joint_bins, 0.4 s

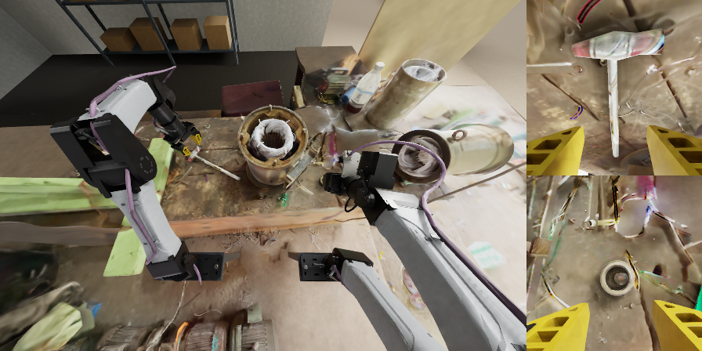R joints -10 61 31 -25 -4 -5, 270 -264 96, 59 -4 -81, -7 -100 0, 49. L joints 11 132 120 -85 10 -50, 418 278 93, -9 -19 -98, 88 -48 1, 49. Camera 55 -16 575, 44 2 -90, 0 -100 -2

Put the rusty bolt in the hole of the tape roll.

127 128 129 128 128 127 136 128 127 127 129 128 128 135
